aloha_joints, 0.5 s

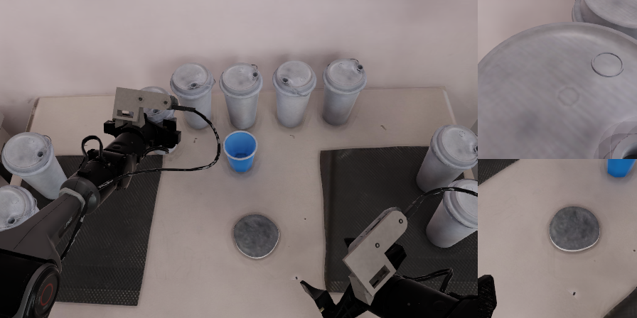R joints 40 48 -37 0 36 -2, 197 -132 204, 56 51 -65, 67 -74 0, 93. L joints -13 111 -71 0 -1 -2, 528 172 122, 80 -17 -58, -21 -98 0, 74. Camera -2 -14 848, 52 2 -86, -1 -100 -3
[-0.223, 1.929, -1.239, 0.003, -0.022, -0.037, 0.79, 0.695, 0.845, -0.654, -0.002, 0.625, -0.041, 0.99]

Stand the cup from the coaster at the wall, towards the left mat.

[-0.140, 2.123, -1.523, 0.026, 0.064, -0.070, 0.74, 0.695, 0.845, -0.654, -0.002, 0.625, -0.041, 1.00]
